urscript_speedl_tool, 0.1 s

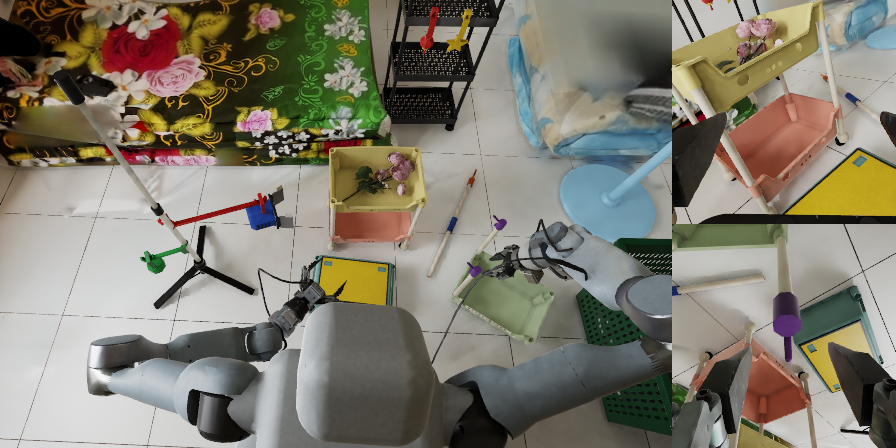R 474 1142 448, -29 94 19, -54 1 -84, 52. L 24 1173 449, 64 13 76, 71 28 -64, 96. Camera 1535, 2 89 45, 100 -2 0

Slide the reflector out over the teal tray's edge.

speedl(in_tool([0.000, 0.000, 0.000, 0.00, 0.00, 0.00]), a=5) # right
rq_move(124) # right
speedl(in_tool([-0.088, 0.043, 0.072, -0.52, -0.48, 0.21]), a=5) # left
rq_move(13) # left
